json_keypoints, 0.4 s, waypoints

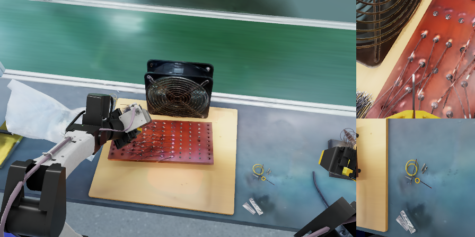R 279 -385 226, 47 46 -76, 0 -86 -52, 94. L 395 151 110, 58 -46 -67, -79 -54 -30, 0. Camera -116 -44 968, 54 7 -84, 13 -99 0
{"right": {"points": [223.4, -439.6, 316.9, 279.4, -336.0, 255.6, 279.5, -433.6, 196.7]}, "left": {"points": [325.9, 206.6, 190.5, 387.2, 145.4, 106.8, 403.0, 156.3, 112.8]}}

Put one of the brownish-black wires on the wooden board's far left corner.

{"right": {"points": [223.3, -439.7, 316.9, 279.4, -336.0, 255.6, 279.7, -433.6, 196.7]}, "left": {"points": [385.3, 284.1, 182.5, 429.8, 207.6, 100.8, 447.7, 212.9, 108.0]}}
